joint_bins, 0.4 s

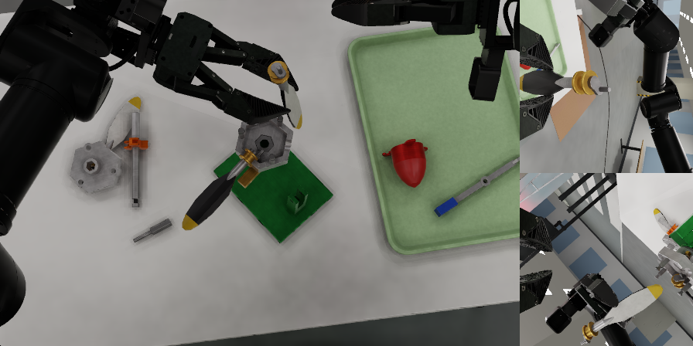R joints -59 -35 48 -56 111 -45 -63, 592 -90 305, 14 98 -11, -71 18 68, 24. L joints -73 26 -88 -51 66 -10 -86, 482 -13 279, -42 -87 -25, -91 42 7, 30. Camera 151 55 1082, 28 -3 -96, -10 -99 0

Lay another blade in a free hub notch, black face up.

128 128 128 128 128 128 128 69 106 112 116 149 95 110 117 50
